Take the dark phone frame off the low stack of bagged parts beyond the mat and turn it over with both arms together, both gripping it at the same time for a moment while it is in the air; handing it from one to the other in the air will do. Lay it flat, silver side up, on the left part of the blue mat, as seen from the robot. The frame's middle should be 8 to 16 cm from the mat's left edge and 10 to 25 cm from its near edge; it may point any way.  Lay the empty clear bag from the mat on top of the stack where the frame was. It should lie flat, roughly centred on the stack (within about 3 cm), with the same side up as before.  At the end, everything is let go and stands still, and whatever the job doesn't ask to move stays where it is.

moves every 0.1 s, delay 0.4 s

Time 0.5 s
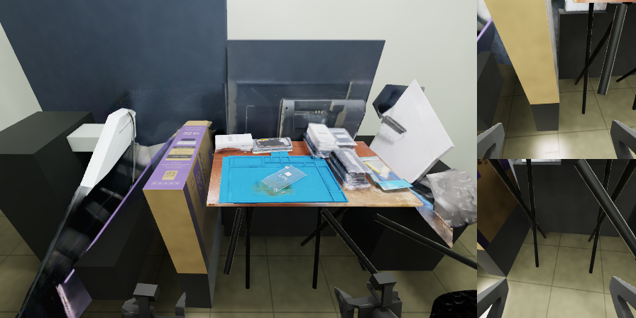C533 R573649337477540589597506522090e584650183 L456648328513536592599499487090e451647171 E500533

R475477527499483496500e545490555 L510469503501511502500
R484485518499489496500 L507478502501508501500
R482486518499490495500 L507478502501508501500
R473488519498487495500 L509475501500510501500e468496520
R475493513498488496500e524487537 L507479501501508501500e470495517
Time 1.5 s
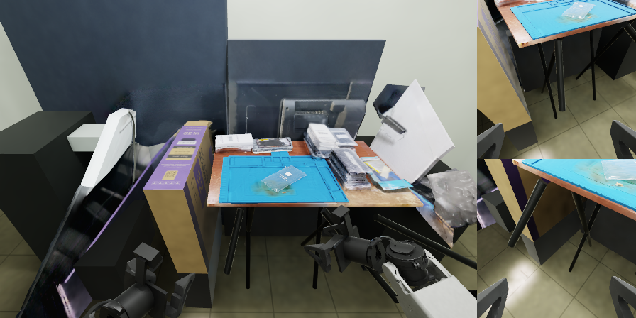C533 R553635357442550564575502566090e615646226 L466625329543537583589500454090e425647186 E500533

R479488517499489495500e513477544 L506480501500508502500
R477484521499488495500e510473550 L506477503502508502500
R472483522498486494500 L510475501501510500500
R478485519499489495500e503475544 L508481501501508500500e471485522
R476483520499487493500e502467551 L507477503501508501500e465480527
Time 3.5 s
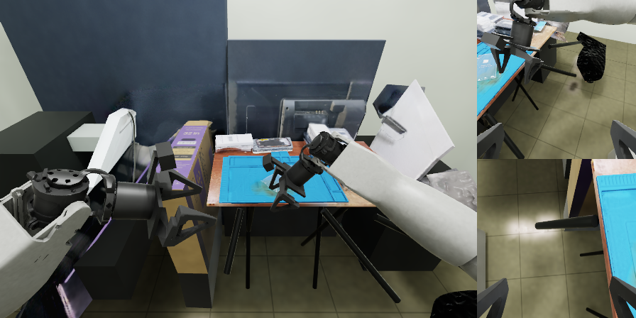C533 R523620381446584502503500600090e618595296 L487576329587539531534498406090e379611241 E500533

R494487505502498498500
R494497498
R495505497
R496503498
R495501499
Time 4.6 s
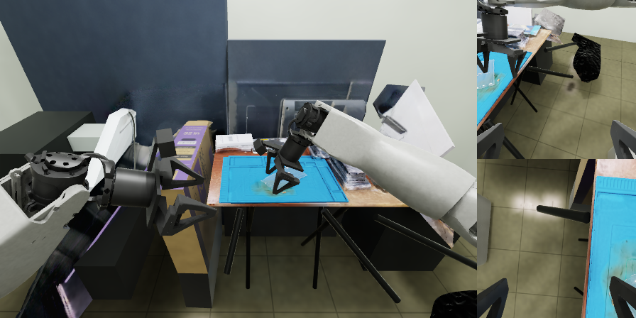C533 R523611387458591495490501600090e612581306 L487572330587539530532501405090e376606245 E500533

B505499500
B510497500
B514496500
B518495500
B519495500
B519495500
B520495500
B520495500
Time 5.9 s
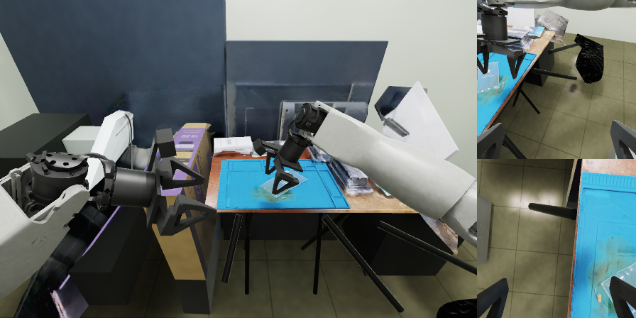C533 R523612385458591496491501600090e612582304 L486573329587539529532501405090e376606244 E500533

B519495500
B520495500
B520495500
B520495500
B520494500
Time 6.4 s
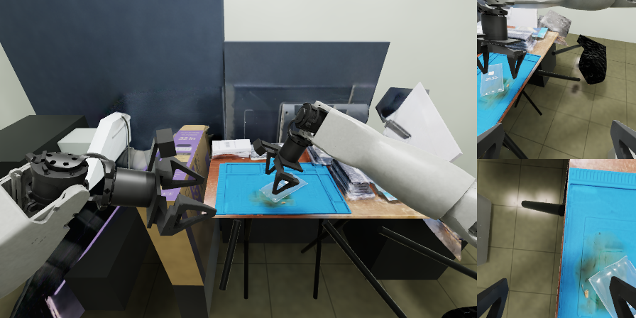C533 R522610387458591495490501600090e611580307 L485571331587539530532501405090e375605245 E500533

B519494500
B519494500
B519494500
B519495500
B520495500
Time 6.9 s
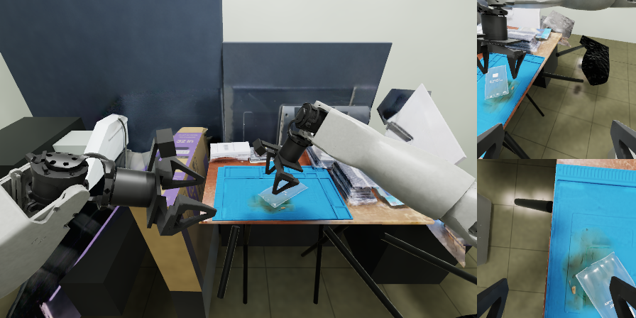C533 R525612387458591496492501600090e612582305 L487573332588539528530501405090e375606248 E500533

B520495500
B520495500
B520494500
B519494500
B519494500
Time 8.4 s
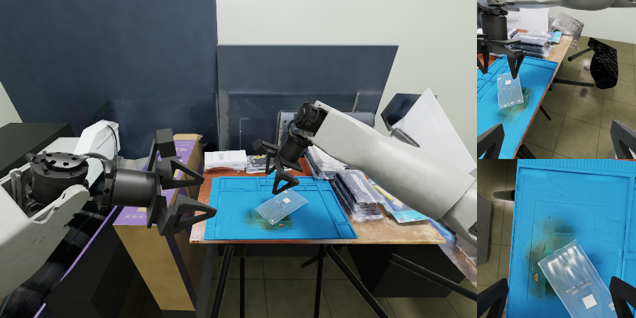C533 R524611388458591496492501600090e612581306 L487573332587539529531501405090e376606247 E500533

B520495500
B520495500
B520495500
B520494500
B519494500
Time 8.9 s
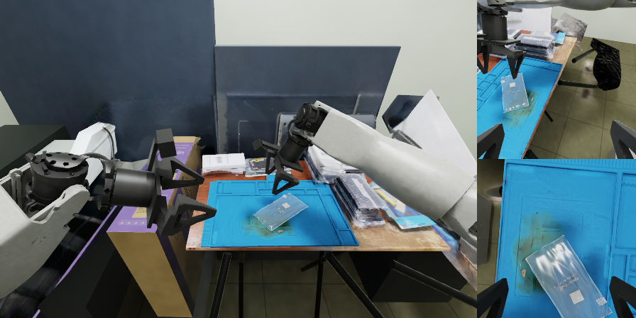C533 R522611384458591496491501600090e611581303 L485572328587539529532501405090e374606243 E500533

B519494500
B519494500
B519495500
B520495500
B520495500
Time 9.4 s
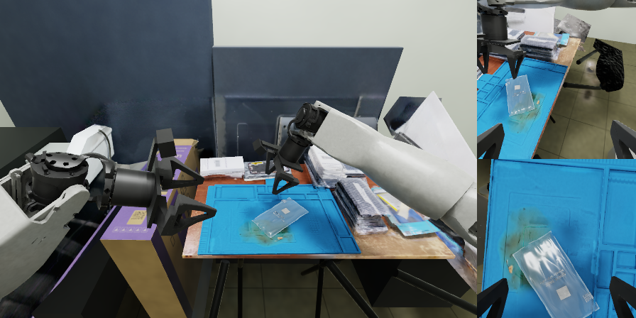C533 R525615388458591496492501600090e613585306 L487576332587539529531501405090e376609248 E500533

B520495500
B520494500
B519494500
B519494500
B519494500
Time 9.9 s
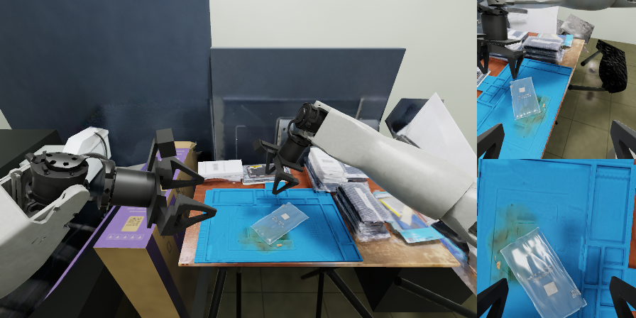C534 R524612386458591495490501600090e613582306 L487573330587539530532501405090e377607244 E500533

B519495500
B520495500
B520495500
B520495500
B520494500
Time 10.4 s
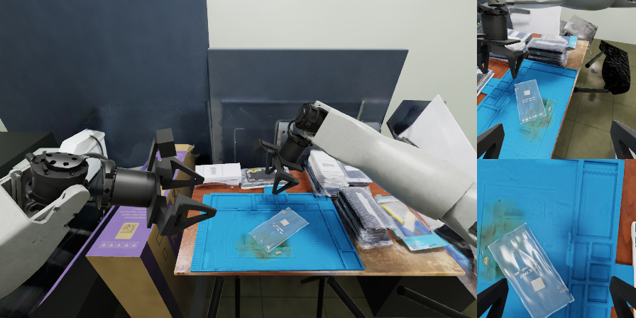C533 R526610388458591496491501600090e614580307 L489571332587539530532501405090e378605246 E500533

B519494500
B519494500
B519494500
B519495500
B520495500
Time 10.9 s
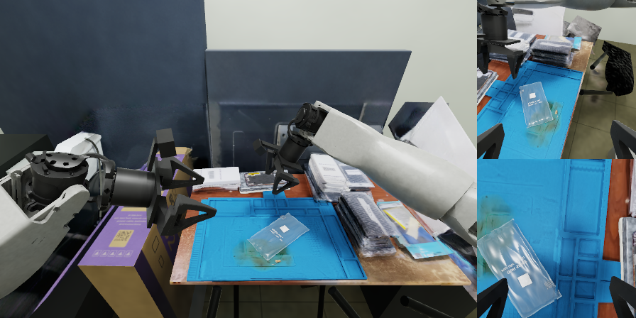C533 R524612387458591496491501600090e613582306 L487573331587539529532501405090e376606246 E500533

B520495500
B520495500
B520494500
B519494500
B519494500
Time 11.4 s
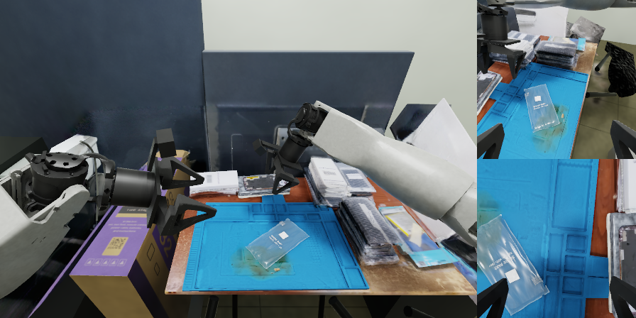C534 R527610389458591495490501600090e616580308 L491571333587539530532501405090e380605247 E500533

B519494500
B520495500
B520495500
B520495500
B520495500
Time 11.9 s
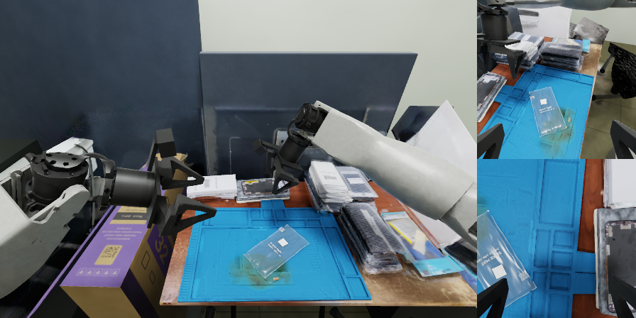C533 R527610383458591496492501600090e615580301 L489571327587539529531501405090e378605243 E500533

B519494500
B519494500
B514495500
B510497500
B505498500
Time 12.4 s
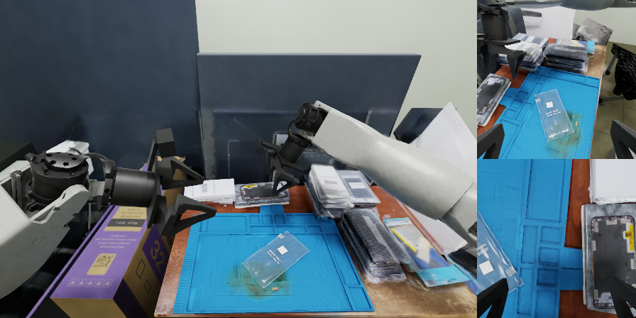C534 R523611387458591495489501599090e613581306 L487572330587539531533501406090e378606242 E500533

hold
hold
hold
R494507507
R488514513
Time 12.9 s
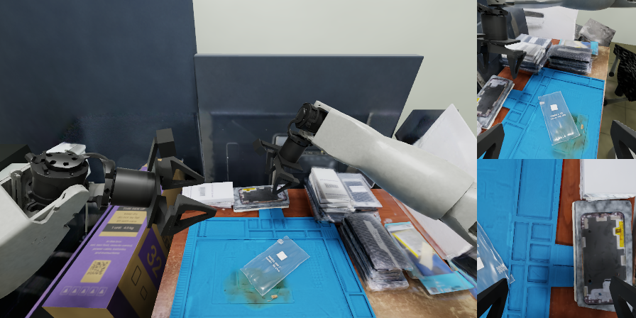C533 R524612389458591495491501600090e612582308 L487573332587539530532501405090e377606247 E500533

R481520518500499501500
R477523520
R476525521500498500500
R485517512
R486516511
R488516513e481498506
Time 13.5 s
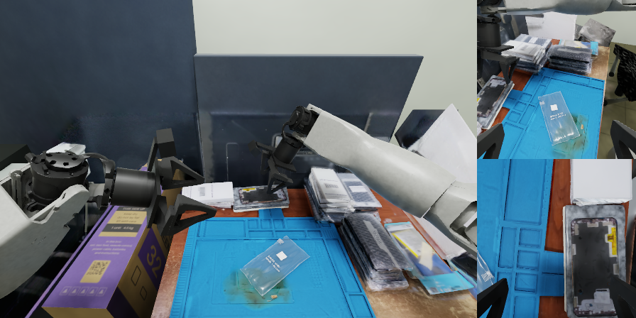C533 R519617395457590495490500599090e605583310 L487573332587539530532501405090e377606247 E500533

R491519516e479498506
R490515511
R490508509
R494507507
R497507505
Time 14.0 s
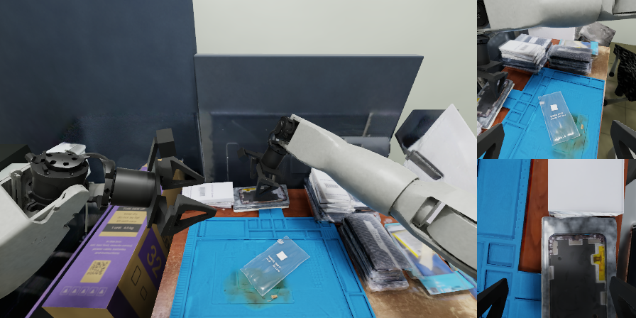C533 R513627401458591494488501599090e594584313 L487573332587539530532501405090e377606247 E500533

R500507505
R500508504
R500508504
R499508502
R498508502
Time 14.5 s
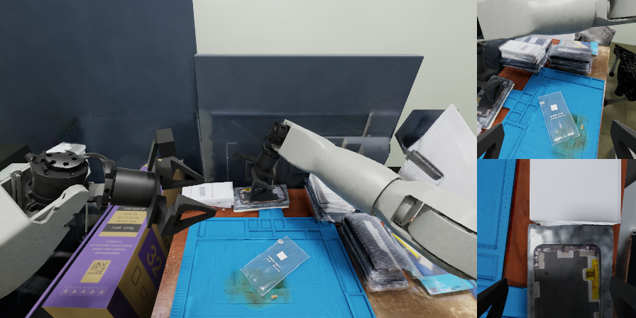C533 R510632405458590494488501599090e587585314 L487573332587539530532501405090e377606247 E500533

R500506501
R500504500
R500503500
hold
hold
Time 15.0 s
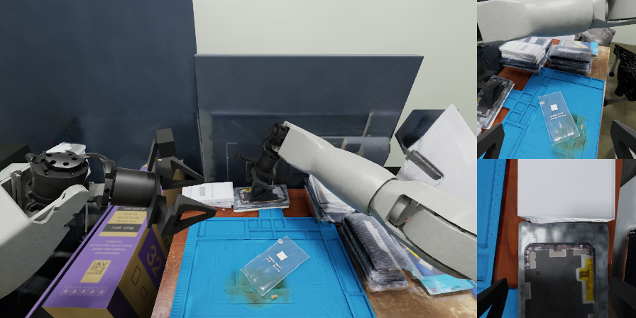C533 R510634407458590494488500599090e585585315 L487573332587539530532501405090e377606247 E500533

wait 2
R501504500500499500500
R501507500
R501508500
R501508500
R501508500
R500507500
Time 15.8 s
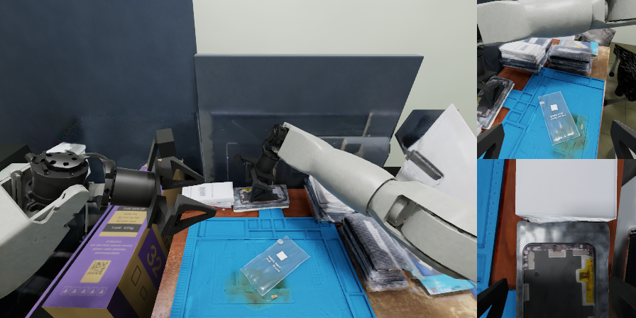C533 R510635407458590494487500599090e585585315 L487573332587539530532501405090e377606247 E500533

R500507500
R500508500
R500506500
R500505500
R500505500
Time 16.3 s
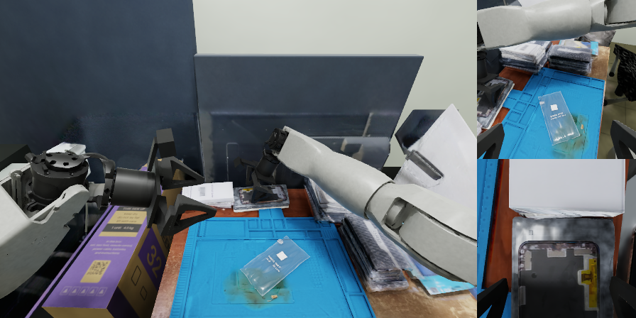C533 R510639407458590494487501599090e584587314 L487573332587539530532501405090e377606247 E500533

R500505500
R500506499
R500507499
R500508499
R500509500
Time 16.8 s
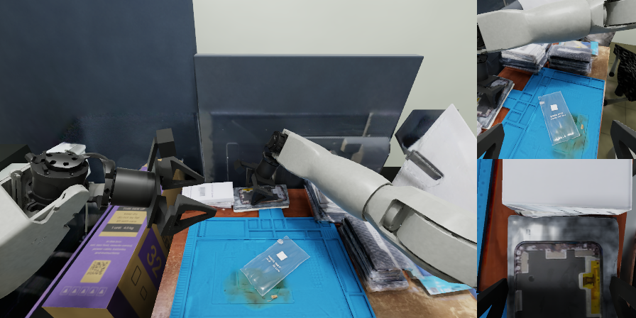C533 R510641407458590494487500599090e583587314 L487573332587539530532501405090e377606247 E500533

R500500500
R500500500
hold
R501502500
hold
R500501500
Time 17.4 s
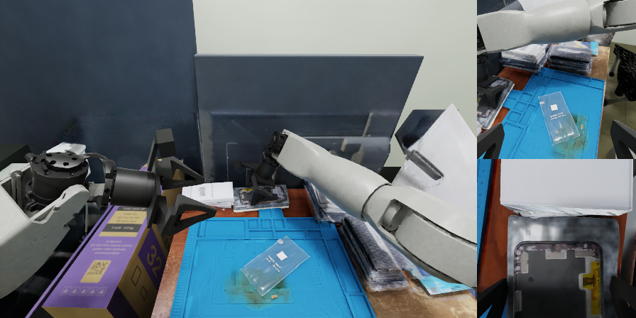C533 R510641407457590494487501599090e583587314 L487573332587539530532501405090e376606246 E500533

R501500500
R500500500500500499474 Le491487498
R501500500500500499474 Le491487498
R501500501500500500486 L497501500
R501500501500500500490 L498497501
R501500500500501500490 L501500500
R501500500500501500490
R501489499
R500477498
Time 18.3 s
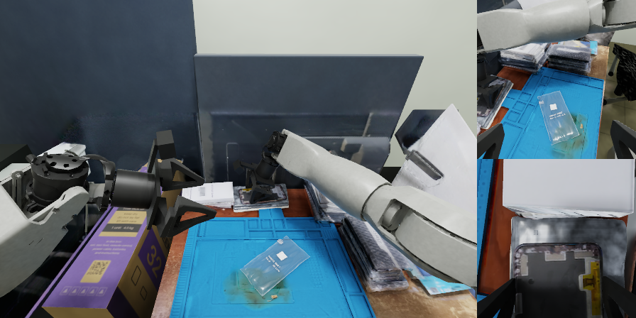C533 R510641407458590494486501599074e583587314 L487573332587539530532501405090e375604246 E500533

R502467491500499504490 Le488481497
R505462486499499508490 Le485476497
R508462485498499510490 L496499501
R513471481497500512490 L498497502
R513475474496499515490 L502502500e491483498
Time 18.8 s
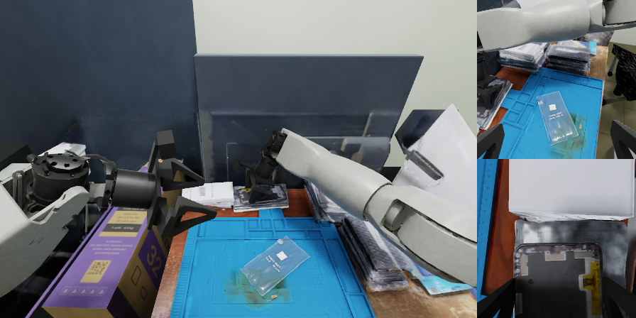C533 R509638405458590494487501599074e585587314 L488574332588538529531500405090e374603246 E500533

R511487476496499512490 L502503499e489478498
R512490477496499511490 L501500499500499498500
R510482474496499514490 L504496502502499496500
R506481476497498513490 L509504497500501496500
R510483477497498512490 L514507495500501493500e499500496
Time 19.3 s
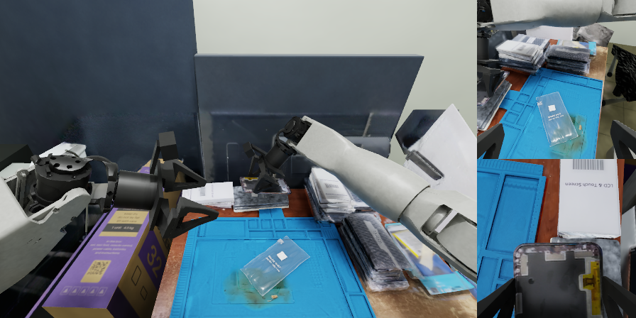C533 R513620396439579490485501599074e601589309 L488575331588539527530498405090e371597245 E500533

R511480474496499515490 L517506495502501490500e501505494
R509483476497499513490 L514506494501501492500
R512487477497499511490 L515508495500500491500
R511482474497498514490 L518506495501500489500
R507482476497498513490 L516506494501501491500
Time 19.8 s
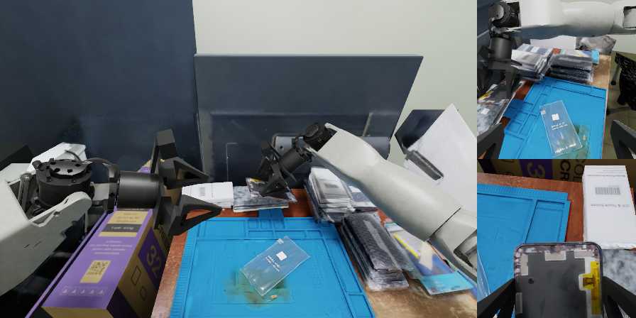C533 R515611384423561484482504598074e612596302 L491573332590529531532502405090e371597244 E500533

R509484477497499512490 L515506494501501491500
R510480474497499514490 L517505496502501490500
R509483476497498512490 L515505496501501491500
R510485477497498512490 L517507495500501491500
R510480474497498515490 L517506496501500490500
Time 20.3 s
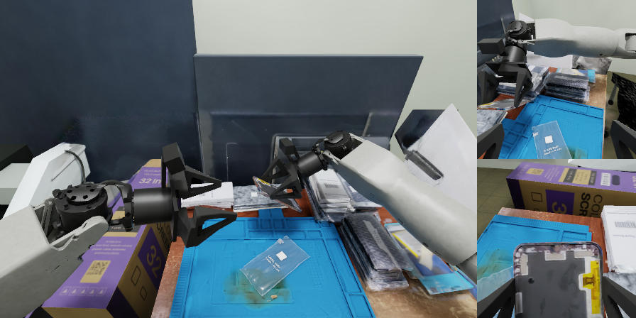C533 R519604374413545480479504598074e620603293 L496574331593516532532501405090e374604242 E500533

R508482476497498512490 L515504496501500491500
R509486476497499511490 L516506494501501491500
R510479474497499515490 L517505495502501490500
R509482476497498513490 L515505496501501491500
R509486476497498511490 L516505496500501490500e517521496
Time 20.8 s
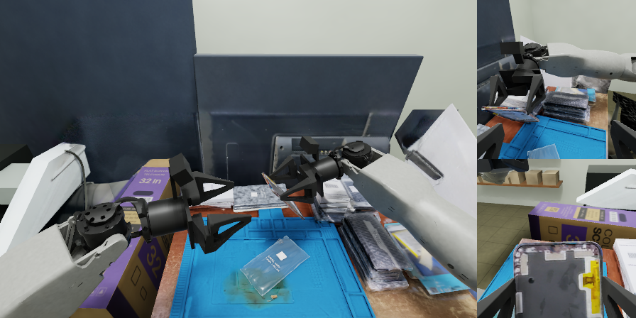C533 R523595363406522475476504597074e625609284 L503574330595501532532502405090e379613241 E500533

R509480473497498514490 L516505497501500489500
R508481476498498513490 L515505496500500491500
R509485476497498512490 L516505495500501491500
R510480474496498514490 L516504496502501490500
R509483477497499512490e498517479 L514504497501500491500
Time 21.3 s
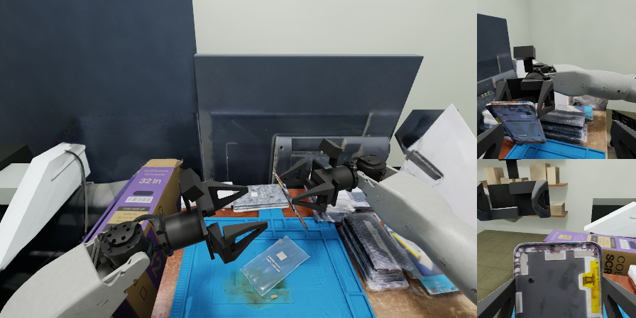C533 R527584350404497473473503596074e629616274 L510575329594483531532502405090e387623240 E500533

R507487479498499510490e497516481 L515506495500501492500
R506486481498499510490 L513504495500501492500
R504487482498498510490 L511503497500501493500
R504488485499498508490 L510503497500501494500
R504489489499499506490 L508503497500501495500
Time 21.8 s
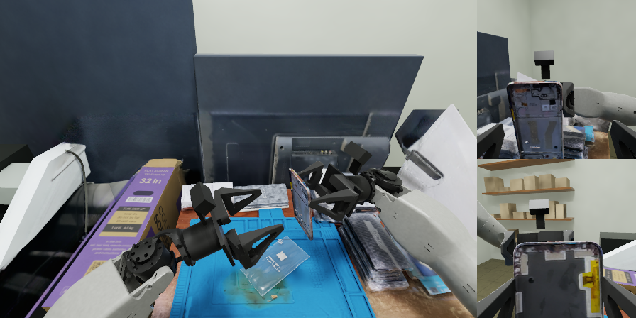C533 R532577341407477472471502596074e630623265 L516576327591470530532502405090e396631238 E500533

R504490490500499505490 L507504497499501496500
R504491491500499505490 L507504497499501496500
R504491492500499505490 L507503497499501496500e507505498
R503492492499500505490 L506503497500501496500
R503492492499500504490 L506503496500501497500
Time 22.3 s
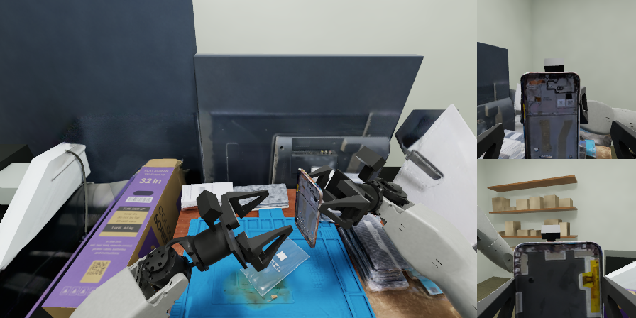C533 R533573334411465471469502595074e630627259 L519576328588462530533501405090e402636237 E500533

R503493493500499503490 L505503497499500497500
R503494496 L505502497
R503494498 L505503497
R502495498 L504502497
R502495498 L502502497
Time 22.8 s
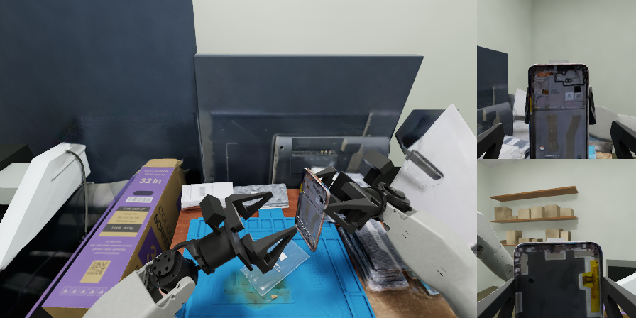C533 R534571332413460472469501595074e629629257 L520577327586459529533501406090e405638236 E500533

R501496498 L503502497
R501498499 L503502497
L502501498
hold
hold
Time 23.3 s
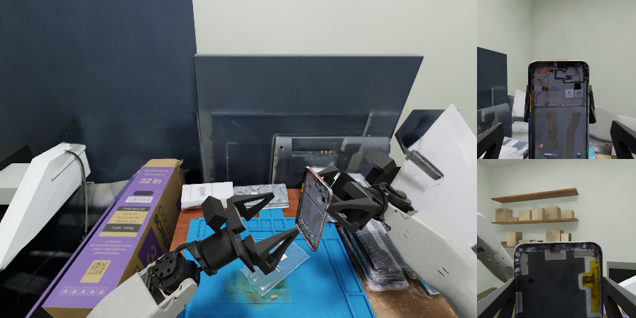C533 R534570331413459472469501595074e629629256 L521577327586458529532501405090e405639236 E500533

hold
hold
hold
hold
L509502504501501500500
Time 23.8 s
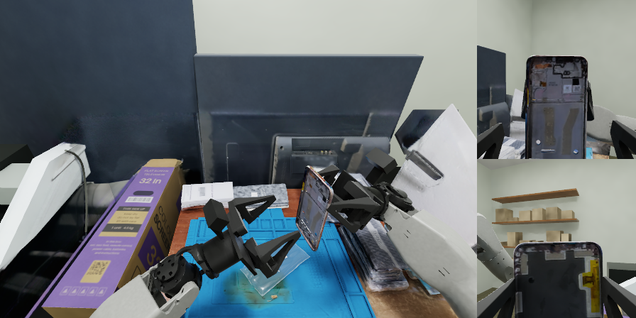C533 R534569331413459472469501595074e629629256 L522578326586458529532499405090e406639237 E500533

L518504507
L515501506
L514498504502500500500
L514501505
L514501506
L509499504
L507499503
L507499503501500500500
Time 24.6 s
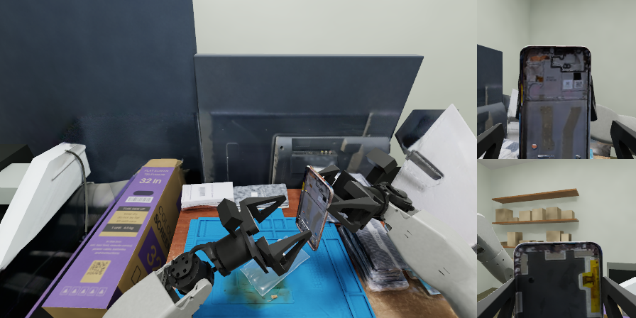C533 R534569331413459472469501595074e629629256 L528580328586458528531501405090e409640240 E500533

L509499503
L507499502
L506499502
L507499503
L508499503
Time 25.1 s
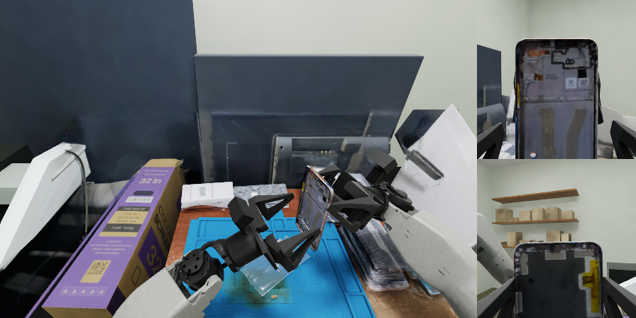C533 R534569331413459472469501595074e629629256 L532580330586457527531501405090e413641243 E500533

L506499502
L503500501
hold
L502500501501500501474
L501500501501499501474
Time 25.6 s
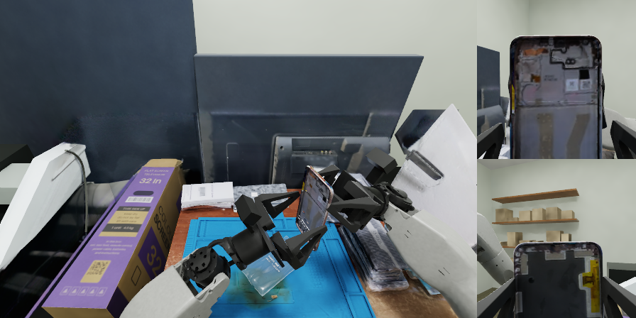C533 R534569331413459472469501595074e629629256 L535579331586457527531502405090e416642244 E500533

L501500500500500500487e505503498
L501500500500500500491
L501500499500500500491
R498501499 L500500500500500500491
R498501499
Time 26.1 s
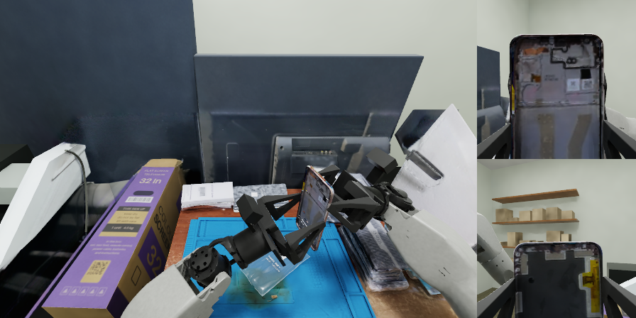C533 R535569331413459471469500595074e629629256 L535579331586457527531502405073e416642245 E500533

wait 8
R500500500500500500518
R500500500500500500518
R500500500500500500513
R503499503
R503500503
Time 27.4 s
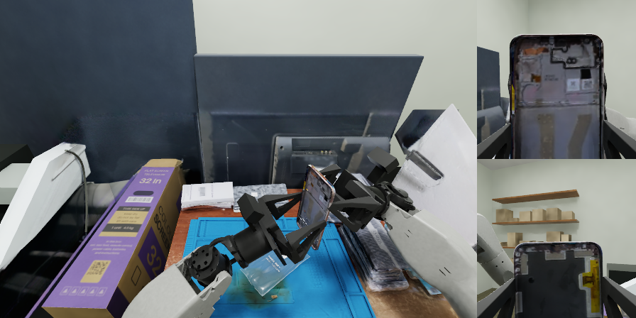C533 R535569331414458471469500595077e629629256 L535579331586457527531503405073e417643245 E500533

R502499502
hold
R511503504
R522505507
R524517511503499495495 L494501501500501504490
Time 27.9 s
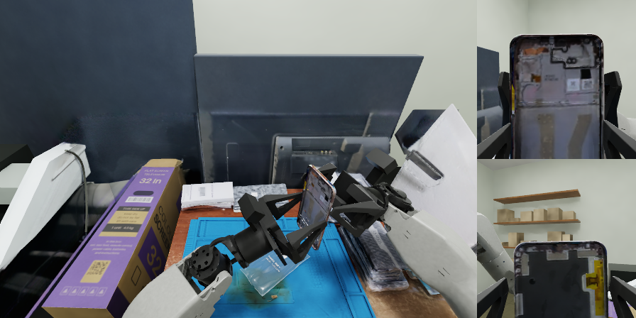C533 R534569330414459471468500595089e630629256 L535579331586457527531503405073e417643245 E500533

R522527511505498489495 L488502503499502507490
R508531510507498484490 L477504507498503514490
R497525506509498483494 L470501508498504518490
R492523503509497483490 L467500509499505519490
R492523502509496484493 L467501509499505519490
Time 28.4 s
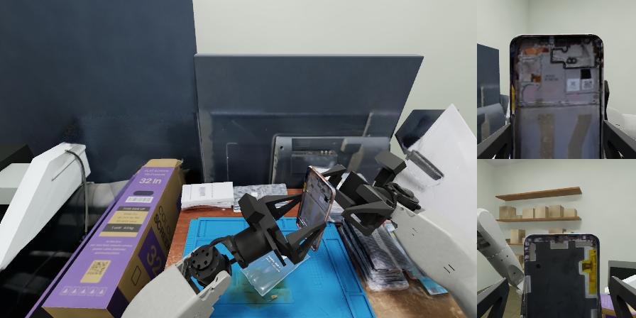C533 R542576333412465468466500594085e632626257 L534581332589462527530502405073e413640246 E500533

R492525503509496484490 L468503508498505519490
R492525504509497484494 L468502509498505519490
R493524504509497484490 L467501510498504519490e473466514
R493524503509496483493e508478517 L467501512498504519490e477467514
R493525504509496483490e508477518 L468501511499504519490
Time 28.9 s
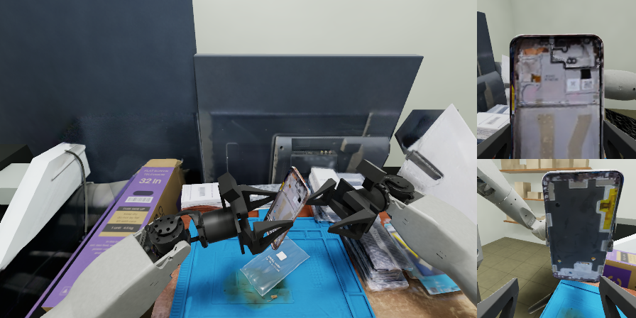C533 R538591335408498460460496592068e636619263 L520583334598493518519505402073e397626252 E500533

R494523506510497483494 L467501512499504519490
R494521507510497484490 L467501511499504519490
R493523504509496484493 L466501512499504519490
R492527502508496484491e501482516 L466500512498504519490
R491527502508496484495e501481517 L466498512498504519490
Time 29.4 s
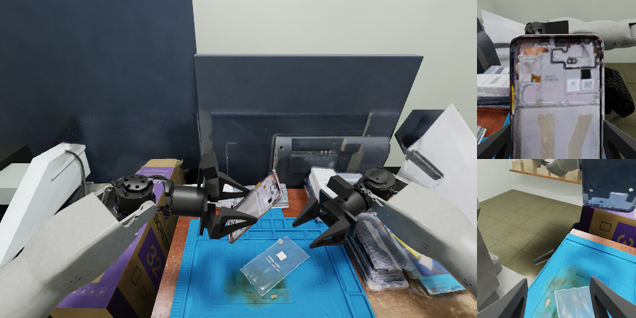C533 R533605336416532457453495588052e637611271 L505585338596526508507505400073e385609258 E500533

R495528504510497483493 L473496511500503515490
R497527506510497484500 L480495509501502511490
R497516502506498491500 L489497505500501506490
R497517499503498494500 L495499502
R499521500504498493500e502490506 L499501500
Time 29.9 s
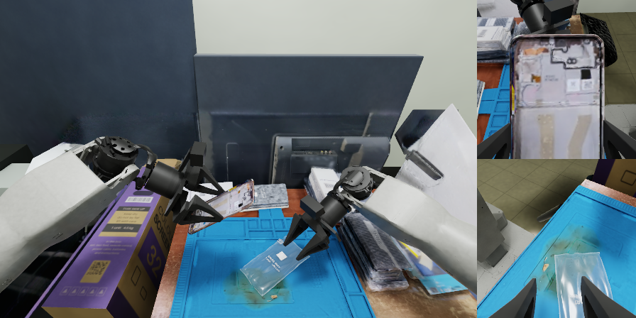C533 R530620336431558457446498584038e637605277 L491587341585553498498501400073e379595264 E500533

R500524500504498492500e502488507
R502516502503499493500
R502506506504500496500
R501507503503500496500 Le496494499
R501510500501499496500e502492504 Le496493499
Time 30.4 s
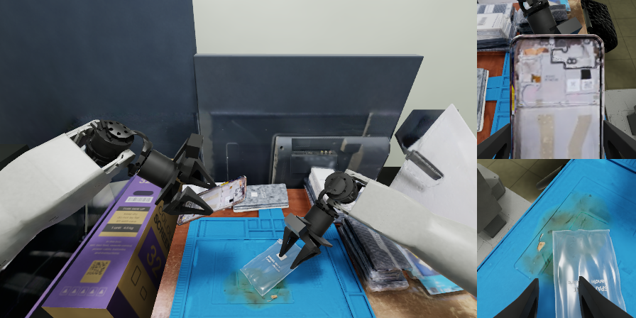C533 R528634335446574460441501581035e636602281 L487585343580560498496501400073e378590267 E500533

R500510499501499497500e502491505 L498499501
R501506502502500498500 L499495502
R501502504502500498500
R502506502502500497500
R501506501
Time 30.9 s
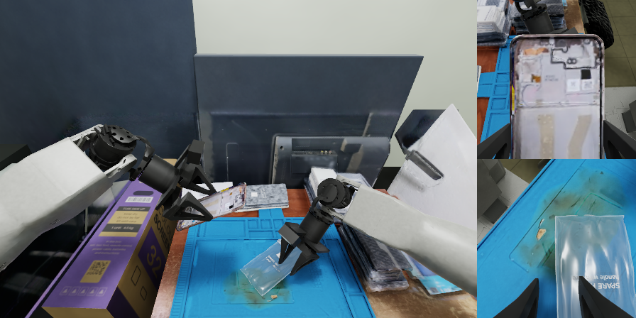C533 R529638336451579463441501580035e636600283 L487588342579561496495499400073e377589266 E500533

R501504500
Re502494502
Re502494502
hold
R501498501
